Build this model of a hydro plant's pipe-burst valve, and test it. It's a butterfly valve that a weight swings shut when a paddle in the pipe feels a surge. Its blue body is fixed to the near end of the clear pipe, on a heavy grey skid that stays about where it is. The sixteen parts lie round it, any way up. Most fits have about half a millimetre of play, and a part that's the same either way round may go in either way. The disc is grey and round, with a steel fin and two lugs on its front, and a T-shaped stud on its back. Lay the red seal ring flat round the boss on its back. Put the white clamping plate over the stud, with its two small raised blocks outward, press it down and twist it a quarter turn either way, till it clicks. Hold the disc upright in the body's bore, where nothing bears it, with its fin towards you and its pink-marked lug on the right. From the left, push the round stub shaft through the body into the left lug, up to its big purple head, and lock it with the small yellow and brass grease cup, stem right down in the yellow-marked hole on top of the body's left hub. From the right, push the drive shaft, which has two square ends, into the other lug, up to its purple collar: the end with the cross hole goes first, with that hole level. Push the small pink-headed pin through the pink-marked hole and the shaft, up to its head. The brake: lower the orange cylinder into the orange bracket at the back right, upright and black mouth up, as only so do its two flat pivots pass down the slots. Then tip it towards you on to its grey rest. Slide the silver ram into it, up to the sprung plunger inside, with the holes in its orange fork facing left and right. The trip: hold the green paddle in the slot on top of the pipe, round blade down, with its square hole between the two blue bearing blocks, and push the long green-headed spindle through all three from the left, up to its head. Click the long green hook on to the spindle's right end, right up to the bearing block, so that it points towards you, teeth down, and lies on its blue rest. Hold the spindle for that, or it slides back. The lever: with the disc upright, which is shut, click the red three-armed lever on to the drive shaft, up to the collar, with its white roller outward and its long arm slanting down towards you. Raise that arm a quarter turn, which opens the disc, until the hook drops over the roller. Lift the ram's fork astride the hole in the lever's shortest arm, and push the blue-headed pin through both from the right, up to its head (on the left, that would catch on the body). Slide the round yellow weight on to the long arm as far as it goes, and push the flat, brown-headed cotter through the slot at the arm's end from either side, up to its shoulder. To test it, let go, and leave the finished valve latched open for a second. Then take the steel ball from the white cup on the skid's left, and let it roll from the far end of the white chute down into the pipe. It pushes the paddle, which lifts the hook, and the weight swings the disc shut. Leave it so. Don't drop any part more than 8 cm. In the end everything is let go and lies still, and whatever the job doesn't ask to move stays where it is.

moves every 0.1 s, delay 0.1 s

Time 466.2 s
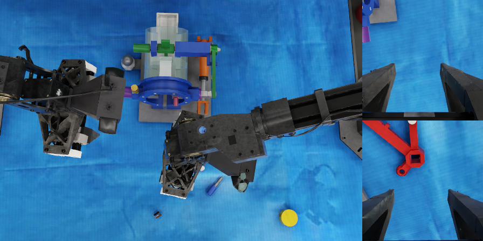C578 R507680266494600494479493403049 L472656282533594495490498401039

R504519505502497497500
R504519505502498497500
R504519506502498497500
R504516506502498497500
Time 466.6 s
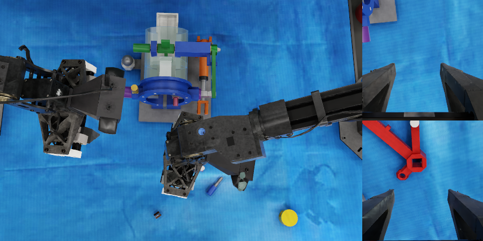C578 R508683266494600495481493402049 L472656282533594495490498401039

R504514505502498497500
R504511505502499498500
R504511505502499498500
R503511504
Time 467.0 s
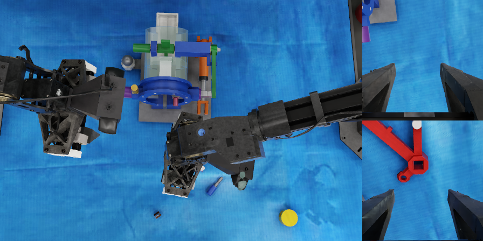C578 R508684267494600495481494402049 L472656282533594495490498401039

R503510504501499497500
R503509503
R502505503
R501502502
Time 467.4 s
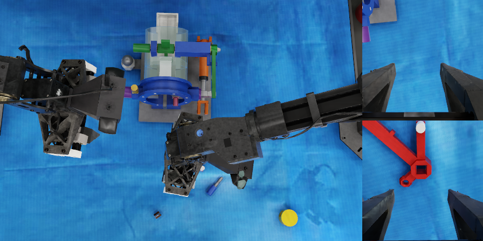C578 R508686267495600496482495402049 L472656282533594495490498401039

R501502501
hold
hold
hold
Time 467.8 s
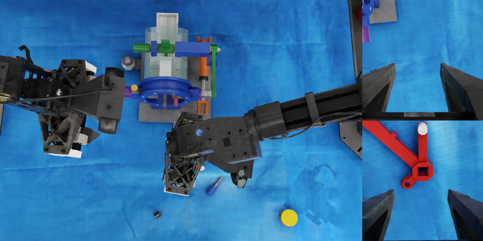C578 R509686268496600496482495402049 L472656282533594495490498401039

hold
R499511500
R498519499501501501500
R498520499
R499517498
R499515497
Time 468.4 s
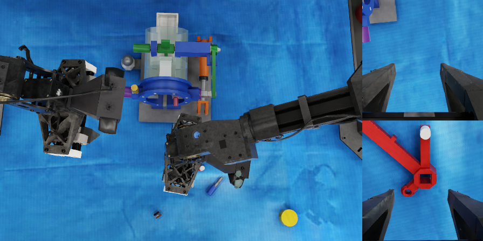C578 R508692268496600497482496402049 L472656282533594495490498401039

R500514497
R500512497
R499509496
R500509496
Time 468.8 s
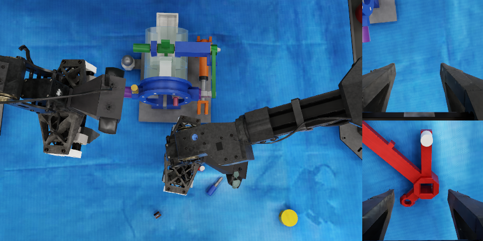C578 R508697268496600497482496402049 L472656282533594495490498401039

R499508496
R500506497
R500505497
R500504497
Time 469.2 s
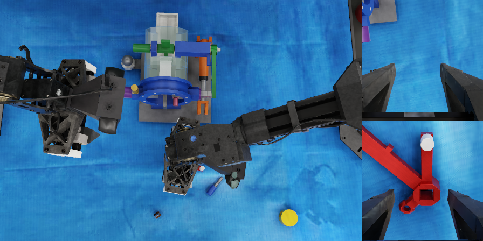C578 R508699268496600497482496402049 L472656282533594495490498401039

R500503497
R500502497
R500500497
R501500496
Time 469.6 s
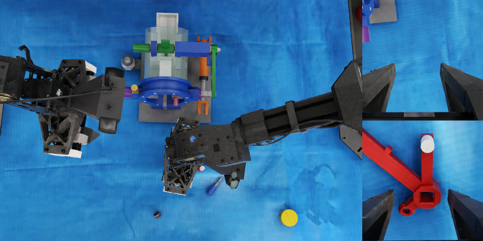C578 R508700268496600497482496402049 L472656282533594495490498401039

R500500497500500500460
R500500497500500500460
R500500498500501500464
R499499497500500500472
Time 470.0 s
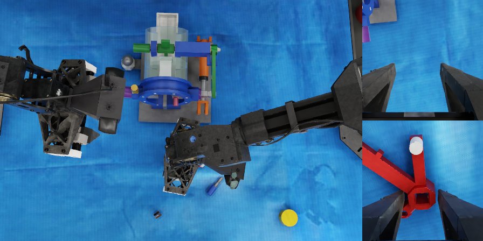C578 R508700268496600497481496402029 L472656282533594495490498401039

R500500497500500500472
R500500497500499500472
R500500498
R500500498
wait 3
R499485498500501501490
R498470497
R496459492499508506490
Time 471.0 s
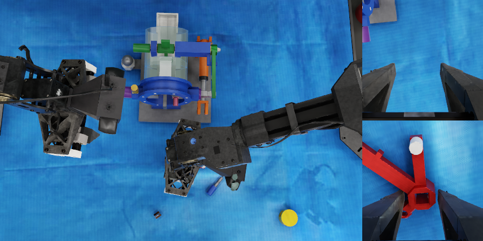C578 R509700267498600498481497402029 L472656282533594495490498401039

R492450488498515511490
R504454493495517514490
R520461500492516515490
R530469508492515517490
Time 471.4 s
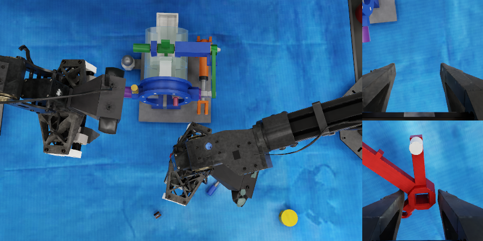C578 R510687263487599495466491406029 L472656282533594495490498401039

R534474509492515518490
R523483508495510513490
R520488507496509513490
R522491507496510516490
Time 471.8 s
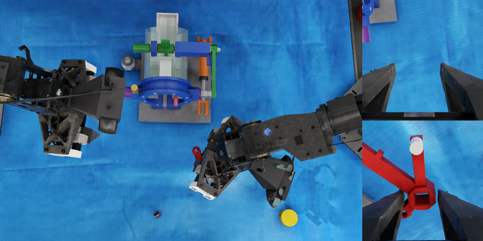C578 R520680265469595491455477414029 L472656282533594495490498401039

R519490510494511519490
R515491512493511520490
R511493516491511520490
R510495519490511519490
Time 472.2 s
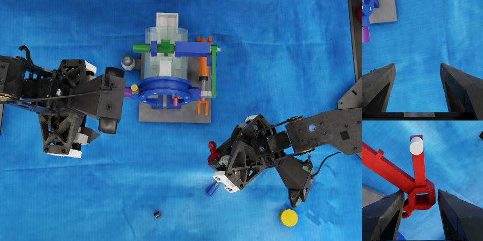C578 R526677267449585489451460423029 L472656282533594495490498401039

R509496524489511518490
R508496529489512517490
R509496531488513517490
R509496531487513516490
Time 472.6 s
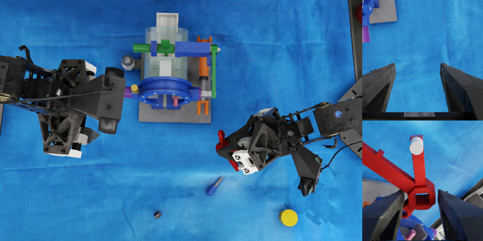C578 R529676273431571486453441435029 L472656282533594495490498401039

R509495530486513516490
R511495529486512516490
R511495527486511516490
R510494525485511516490
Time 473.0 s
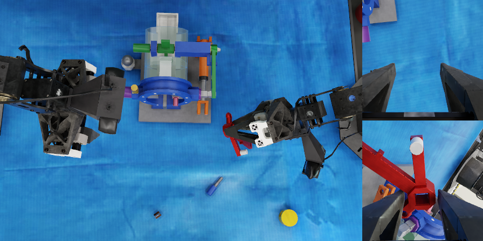C578 R532674282417554486458423453029 L472656282533594495490498401039

R509495523485511515490
R508496522485510515490
R506498521484510515490
R505497521484510515490
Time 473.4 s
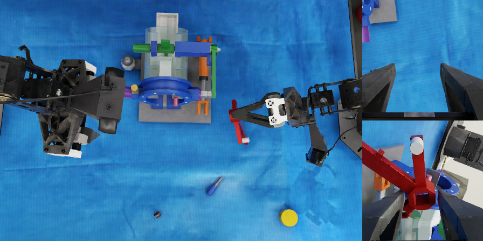C578 R534671289407534488470409472029 L472656282533594495490498401039

R503499520484510515490
R501501521484510515490
R500508520485509514490
R500511518488508513490
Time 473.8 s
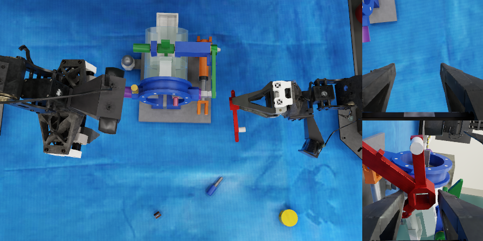C578 R534671295401515493485401492029 L472656282533594495490498401039

R499511515490507511490
R499506512493505508490
R497503508495503505490
R495502507496503504490
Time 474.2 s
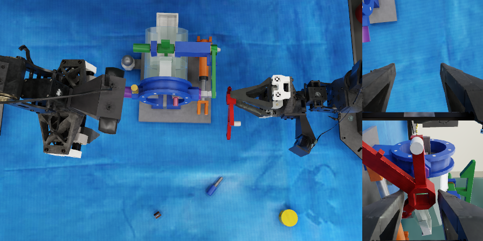C578 R532674298400504498496400503029 L472656282533594495490498401039

R495503507497503503490
R495502505497502503490
R497501502497501502490
R497500501
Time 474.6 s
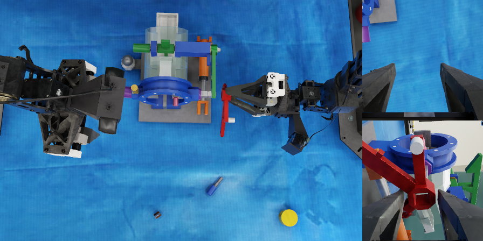C578 R530676300400502501498400505029 L472656282533594495490498401039

R497499501
R498499501
hold
hold
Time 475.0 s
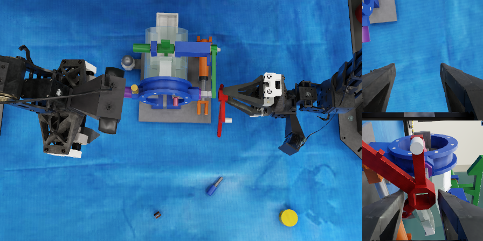C578 R529676300400501501499400505029 L472656282533594495490498401039

hold
R502499501
hold
R501500502
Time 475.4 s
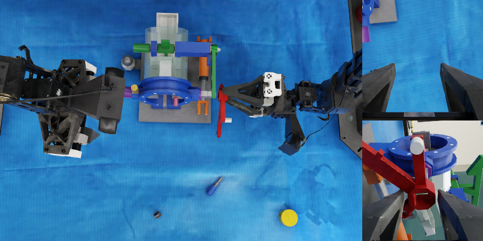C578 R529676300400501501499400506029 L472656282533594495490498401039

hold
hold
hold
hold
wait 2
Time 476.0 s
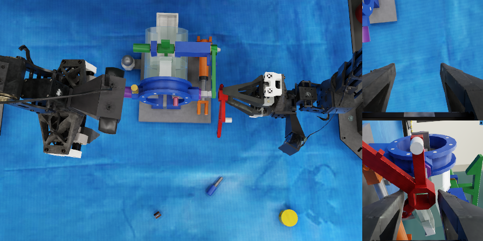C578 R529675300400500501500400507029 L472656282533594495490498401039

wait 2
R498500500501499499490
R496500500502499499490
R494499500
R493496500
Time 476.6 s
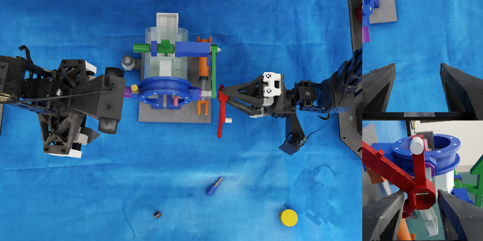C578 R529676300400502501498400507029 L472656282533594495490498401039

R492496500
R491495500
R493495500
R495495499
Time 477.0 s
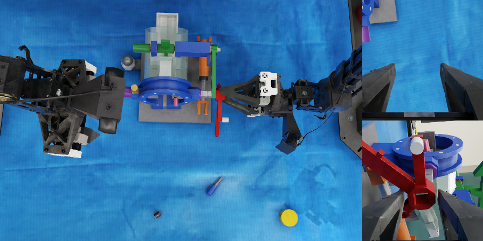C578 R527677301400503501497400506029 L472656282533594495490498401039

R495494499
R495494499
R495495499
R495494499
R496495499
R495494499
R495495499
R496495499
R495495499
R495495499
R495494499
R495494499
R496495499
R495495499
R495495499
R497494499
R499495499
R501495499
R503495498
R502496498
R502497498
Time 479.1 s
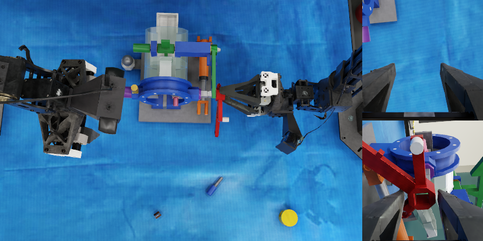C578 R527676301400501501499400506029 L472656282533594495490498401039

R501497498
R501498498
R501497498
R501497498
R501498499
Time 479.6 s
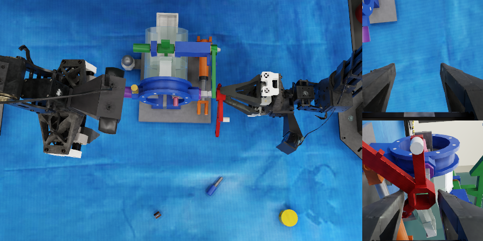C578 R528676301400501501499400506029 L472656282533594495490498401039

R500498500
hold
hold
hold
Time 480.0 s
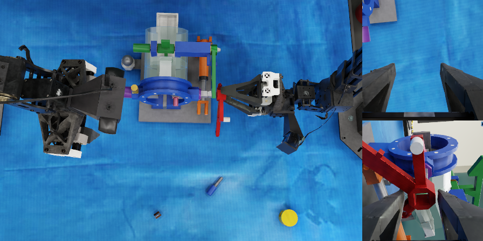C578 R528676301400501501499400505029 L472656282533594495490498401039

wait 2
R499500500
R498499499
R498499500
R497499499
R497500499
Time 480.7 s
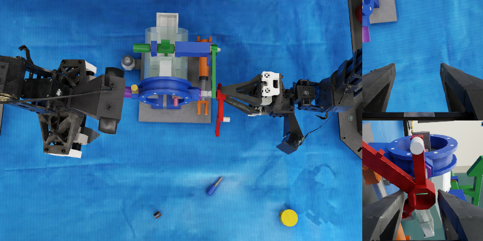C578 R528675301400501501499400505029 L472656282533594495490498401039

R496500499
R496500499
R496500499
R496499499
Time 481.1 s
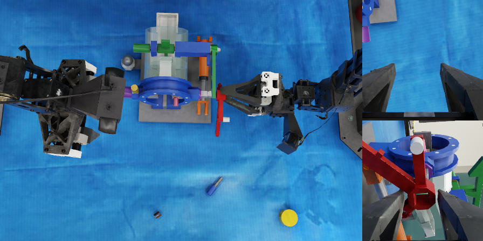C578 R528676301400502501498400505029 L472656282533594495490498401039

R496498499
R496499499
R496498499
R497499500
hold
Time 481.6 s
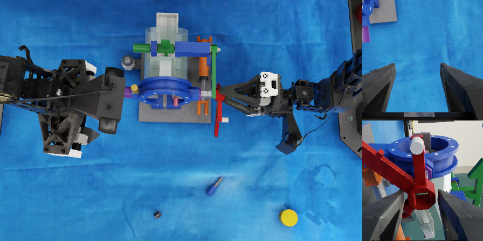C578 R527676300400501500499400505029 L472656282533594495490498401039

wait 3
R499501500
R498501501
R497501500
R496501500
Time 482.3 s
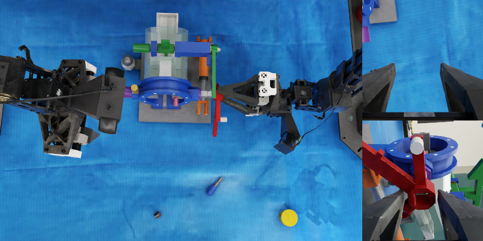C578 R526675301400501500499400505029 L472656282533594495490498401039

R497501500
hold
hold
hold
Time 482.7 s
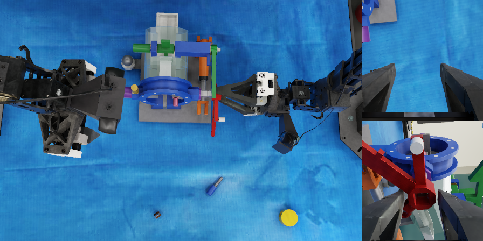C578 R525675300400501500499400505029 L472656282533594495490498401039

hold
R497501500
R494501500
R495501500
R495500500
R494501500
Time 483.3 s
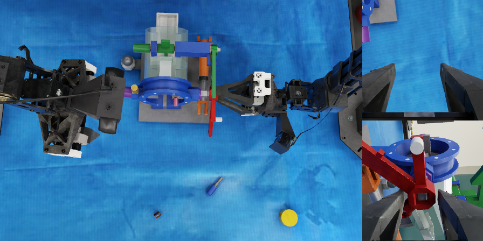C578 R524675300400501500499400505029 L472656282533594495490499401039

R495501500
R498500500
hold
hold
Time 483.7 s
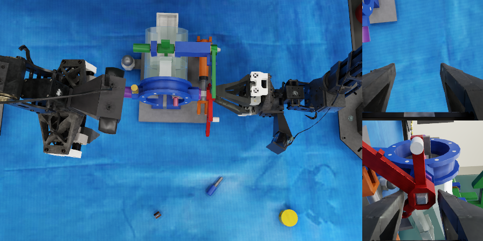C578 R522675300400501500499400505029 L472656282533594495490499401039

hold
R497501500
R494501500
R494500501
R495500501
R496500501
